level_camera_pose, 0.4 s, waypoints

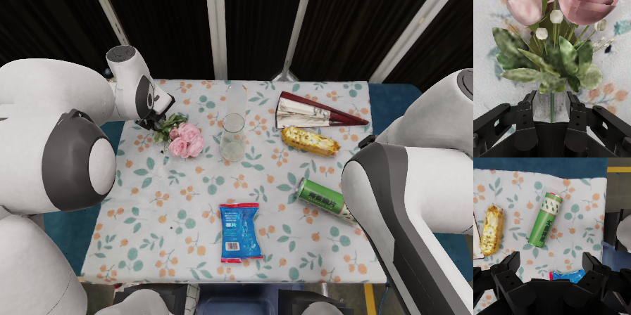R 270 549 161, 2 100 -1, -6 -1 -100, 85. L -275 827 467, 1 100 -2, -53 -1 -85, 40. Camera 854, 0 93 37, 100 -1 0
R567637290502600499494499400085 L431707367501600498447499415040

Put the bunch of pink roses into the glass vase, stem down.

L432708367500600500448500414025
